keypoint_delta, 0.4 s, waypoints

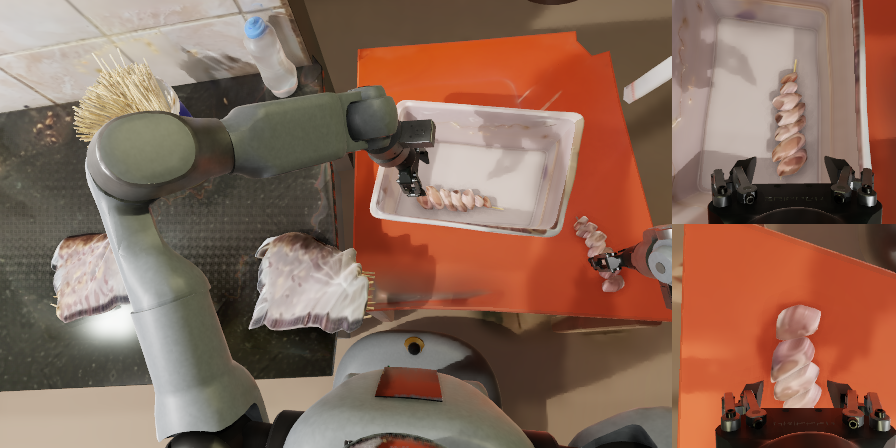R 428 1068 186, -4 98 19, -97 1 -23, 64. L 36 907 341, 34 94 0, -14 5 -99, 71. Camera 973, -17 95 26, 98 17 0

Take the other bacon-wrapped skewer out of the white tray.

R499465500504499502495499500 L521543501501499502500502493
